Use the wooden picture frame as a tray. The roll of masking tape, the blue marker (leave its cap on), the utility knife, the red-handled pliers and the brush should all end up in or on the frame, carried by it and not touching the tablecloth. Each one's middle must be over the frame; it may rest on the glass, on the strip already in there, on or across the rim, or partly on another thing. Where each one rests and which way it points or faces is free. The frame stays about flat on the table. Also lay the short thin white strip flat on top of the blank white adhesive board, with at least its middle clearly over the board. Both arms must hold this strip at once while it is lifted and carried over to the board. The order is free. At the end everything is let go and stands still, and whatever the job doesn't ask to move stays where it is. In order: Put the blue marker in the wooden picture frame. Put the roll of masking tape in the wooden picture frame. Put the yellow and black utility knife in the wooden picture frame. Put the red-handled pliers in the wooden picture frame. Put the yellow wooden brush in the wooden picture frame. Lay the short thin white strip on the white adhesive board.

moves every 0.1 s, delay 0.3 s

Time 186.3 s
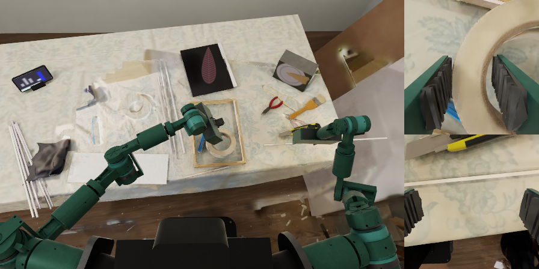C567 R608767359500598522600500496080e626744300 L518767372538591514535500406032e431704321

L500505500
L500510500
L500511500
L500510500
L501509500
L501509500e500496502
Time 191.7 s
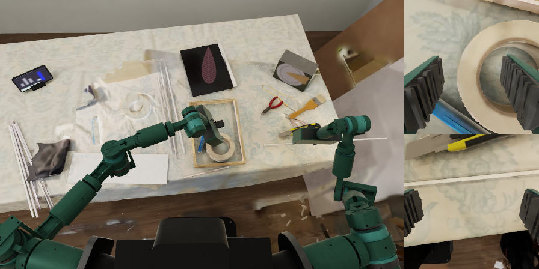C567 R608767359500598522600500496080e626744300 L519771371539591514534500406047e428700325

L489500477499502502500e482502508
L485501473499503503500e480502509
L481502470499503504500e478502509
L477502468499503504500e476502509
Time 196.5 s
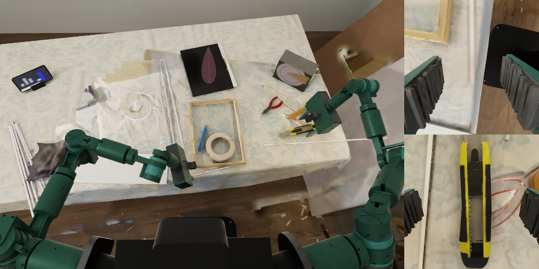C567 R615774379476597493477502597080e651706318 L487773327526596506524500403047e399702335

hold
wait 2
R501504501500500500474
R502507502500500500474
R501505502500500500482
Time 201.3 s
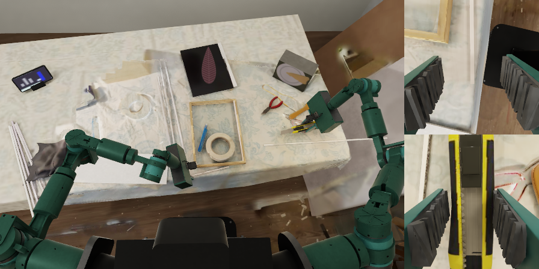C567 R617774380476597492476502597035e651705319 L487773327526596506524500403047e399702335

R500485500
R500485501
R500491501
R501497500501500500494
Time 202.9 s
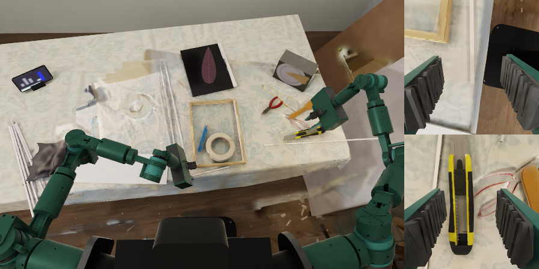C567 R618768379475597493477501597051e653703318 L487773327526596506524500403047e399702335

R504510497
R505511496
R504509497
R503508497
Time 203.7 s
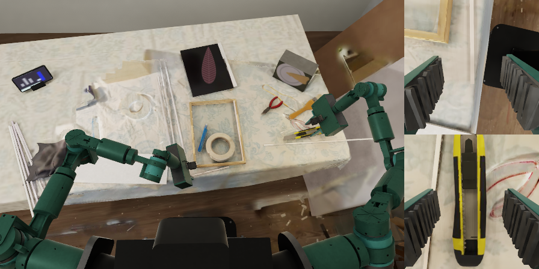C567 R621776376476597493477501597051e655706315 L487773327526596506524500403047e399702335

R500506500
R500505500
R500505500
R500505500
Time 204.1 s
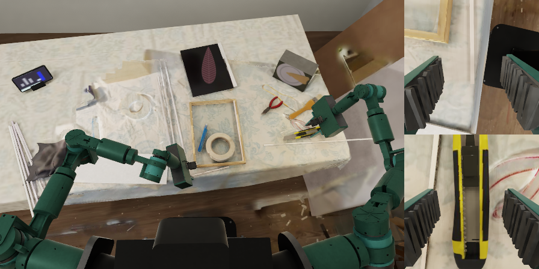C567 R621778377475597494477501597051e655706314 L487773327526596506524500403047e399702335

R500504500
R500503500
R500503500
R500503500
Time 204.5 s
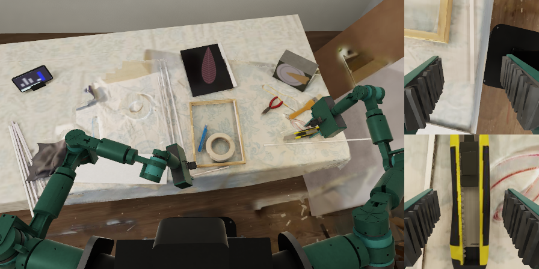C567 R621780377475597494477500597051e655707314 L487773327526596506524500403047e399702335

R500503500
R500503500
R500503500
R499503500
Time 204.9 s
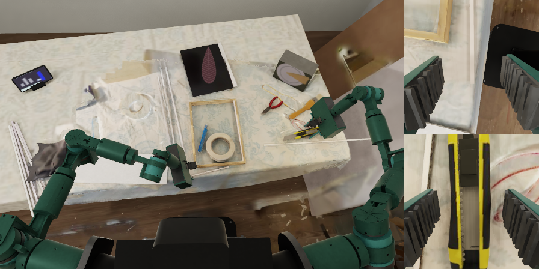C567 R621781377475597494477500597051e655708314 L487773327526596506524500403047e399702335

R499503499
R500502499
R500502500
R500502500
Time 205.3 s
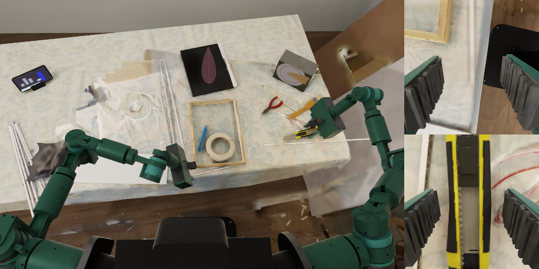C567 R621782377475597494477500597051e654708314 L487773327526596506524500403047e399702335

R500503500
R500503500
hold
hold
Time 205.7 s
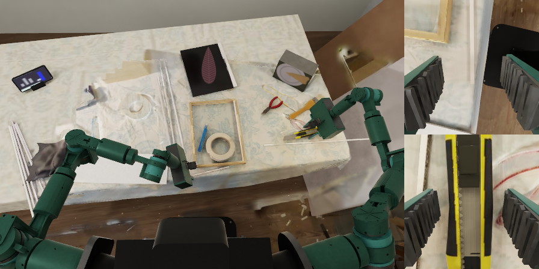C567 R621783377475597494477500597051e654708314 L487773327526596506524500403047e399702335

hold
hold
R500500500500499500468
R500500500500499500468
R500500500500500500476
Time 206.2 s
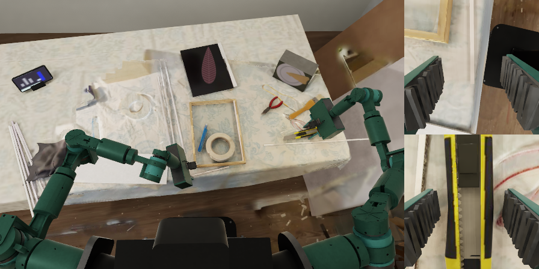C567 R621783377475597494477500597051e654709314 L487773327526596506524500403047e399702335

R500500500500500500485
R500500500500500500485
R500500500500500500485
R500494500
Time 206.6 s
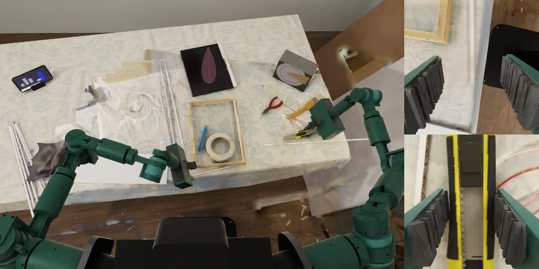C567 R621783376475597493476501597035e654708314 L487773327526596506524500403047e399702335

R500488500
R501486500
R500485500
R500485500
R500486500
R500490500
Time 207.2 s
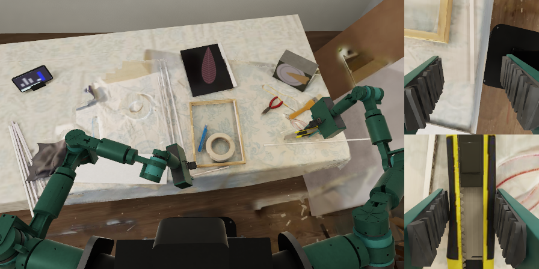C567 R621779376476597493476501597035e655707314 L487773327526596506524500403047e399702335

R500495501
hold
hold
hold
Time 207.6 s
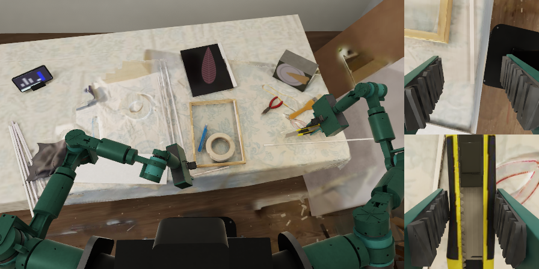C567 R621775376476597493476501597035e656705315 L487773327526596506524500403047e399702335

hold
R494500500e496503502
R477500502498503500490e485509508
R456498505497506500490e471517515
R439495507498508500490e458522518
R429490507498510499490e449524519
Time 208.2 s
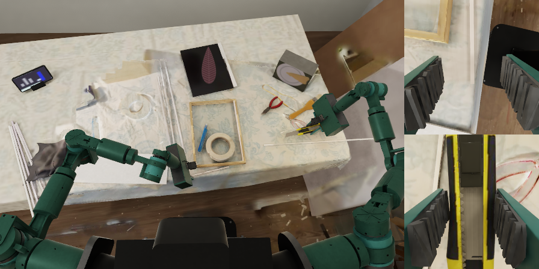C567 R618775377476597492478502598035e651708317 L487773327526596506524500403047e399702335

R427485506498512499490e443521519
R430481504498514500490e442517516
R439481502498513501490e447513512
R453483500499511501490e457508508
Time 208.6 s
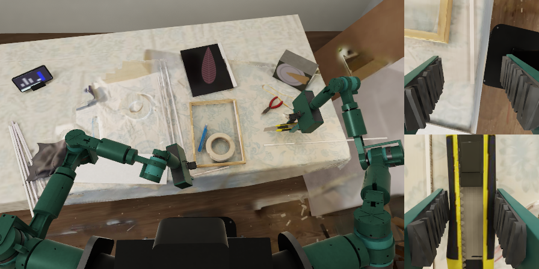C567 R591771379477597493494506600035e634715323 L487773327526596506524500403047e399702335

R471488500500507500490e474504504
R488496500e489501502
R497499500
hold
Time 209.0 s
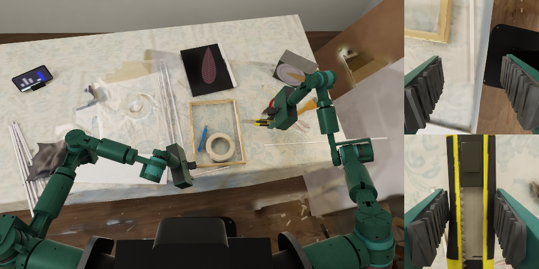C567 R571764380475597495510508599035e618720327 L487773327526596506524500403047e399702335

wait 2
R494503503500502500490e494501500
R476508509500508500490e478504501
R452514515501514500490e458506501
R433517516502518500490e442506498
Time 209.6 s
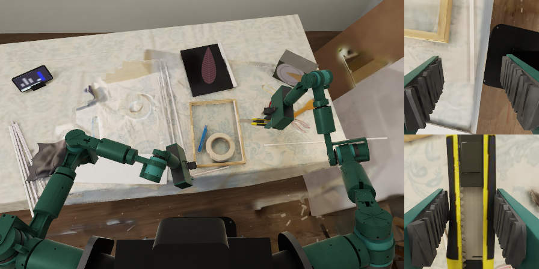C567 R570764380476597496512507599035e611721327 L487773327526596506524500403047e399702335

R423516514503519500490e433504495
R419512509503517500490e431499492
R424507503503515499490e436495489
R438502499503511500490e449494489
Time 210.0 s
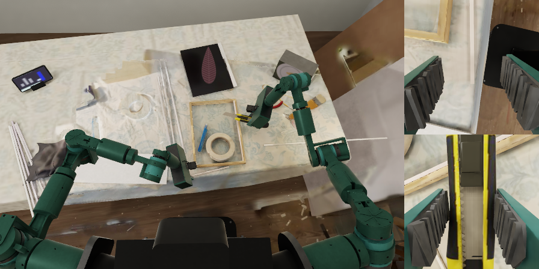C567 R545771387477597505537505593035e594722326 L487773327526596506524500403047e399702335

R461499498503506500490e470496492
R485499499e488498497
R497500500
hold
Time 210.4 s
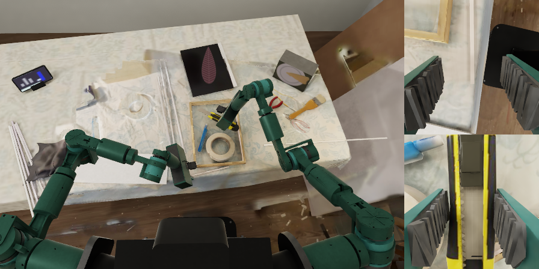C567 R520773387479597512552501585035e574721323 L487773327526596506524500403047e399702335

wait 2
R500503500
R500507500
R500508500
R500507501
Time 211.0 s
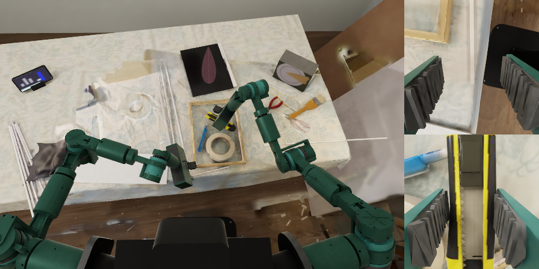C567 R519773387479597513553500585035e571721322 L487773327526596506524500403047e399702335

R500506501
R500505500
R500505500
R500505500
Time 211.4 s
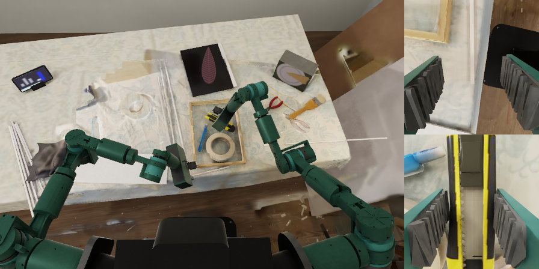C567 R519777387479597512553501585035e572722322 L487773327526596506524500403047e399702335

R500504500
R500504500
R500504500
R500503500
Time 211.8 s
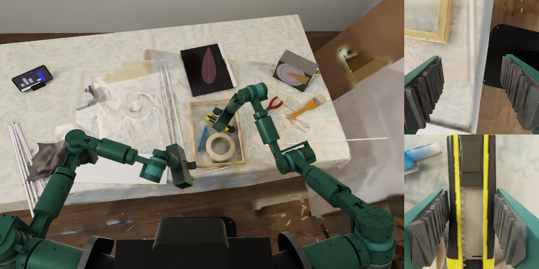C567 R519778387479597513553500585035e572722321 L487773327526596506524500403047e399702335

R500502500
R500503499
R500503499
R500502500
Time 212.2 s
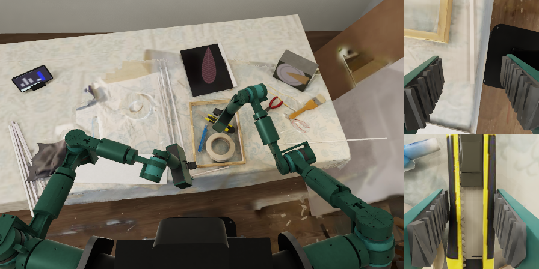C567 R519780387479597512553501585035e572723321 L487773327526596506524500403047e399702335

R500502500
R500503500
R500503500
R500502500
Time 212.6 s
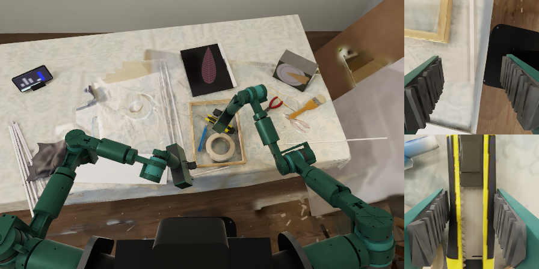C567 R519781387479597512553501585035e572723321 L487773327526596506524500403047e399702335

R500502500
R500503500
R500502500
hold
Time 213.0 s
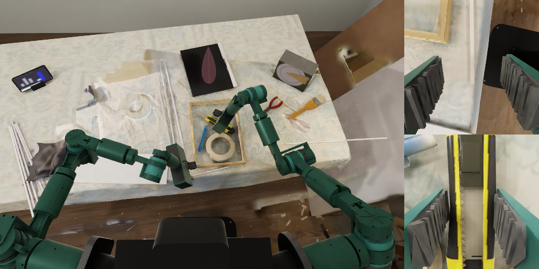C567 R520782387479597512553501585035e572723321 L487773327526596506524500403047e399702335

hold
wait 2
R500500500500499500514
R500500500500499500510
R500500500500500500506
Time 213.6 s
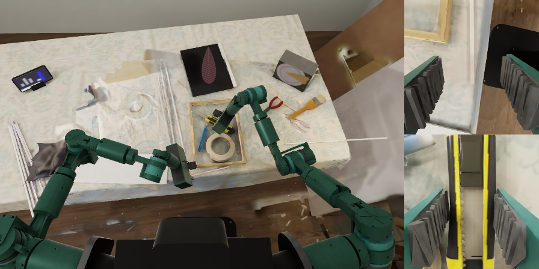C567 R520782387479597513553500585035e572723320 L487773327526596506524500403047e399702335

hold
hold
hold
R500494500
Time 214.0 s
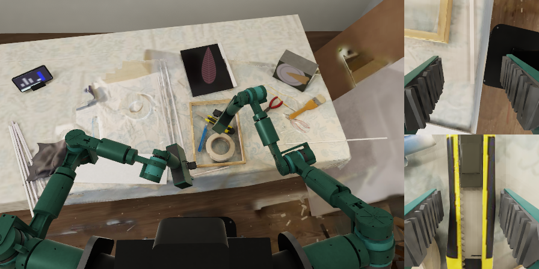C567 R519782387479597513552500585046e572723321 L487773327526596506524500403047e399702335

R500488500
R500486501
R500486500
R500486500
R500492500
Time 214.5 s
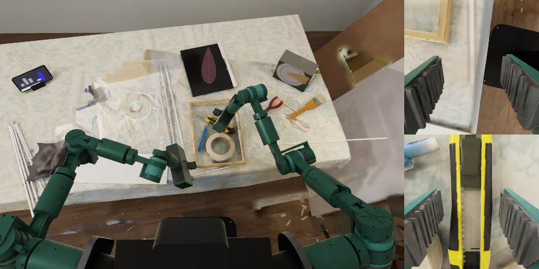C567 R519778388479597513552500585046e572722321 L487773327526596506524500403047e399702335

R500497500
hold
hold
hold
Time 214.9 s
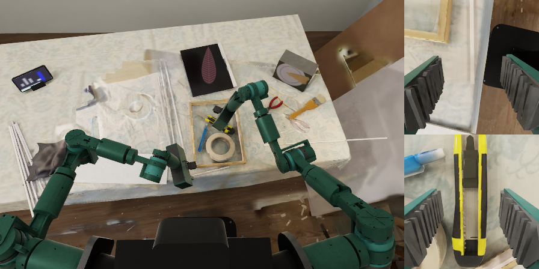C567 R519775388479597513552500585046e571721322 L487773327526596506524500403047e399702335

R501500501500501500500e499499500
R504500505500506500500e499499500
R508498511500511500500e497498500
R513497516500516500500e496498500
R517497519501521500500e495498500
R522497520501526500500e495499499
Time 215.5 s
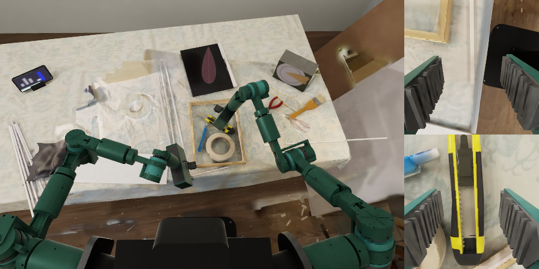C567 R522774390480597515559500581046e571721322 L487773327526596506524500403047e399702335

R527497522501529500500e494498499
R531497522501531500500e493497500
R535498520501533500500e493497499
R538498518502534500500e493497499
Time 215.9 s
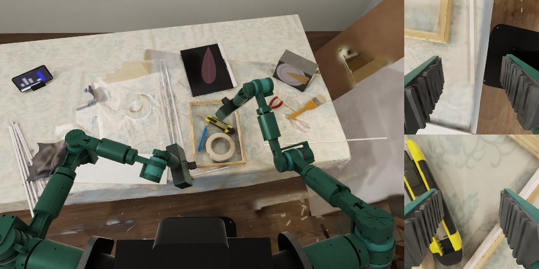C567 R531773399488597522585499553046e569720322 L487773327526596506524500403047e399702335

R540499516502535500500e493497499
R541501512502535500500e493497499
R542501508502534500500e493497499
R541502505502533500500e493497499
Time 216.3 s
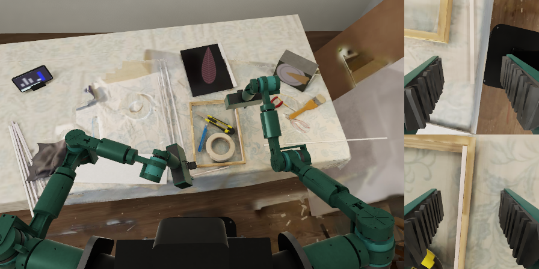C567 R547772407501596528600498504046e566718322 L487773327526596506524500403047e399702335

R539503501503531500500e493498499
R537503498503527499500e494499498
R533505496502524499500e495497499
R528504496502521499500e496497500
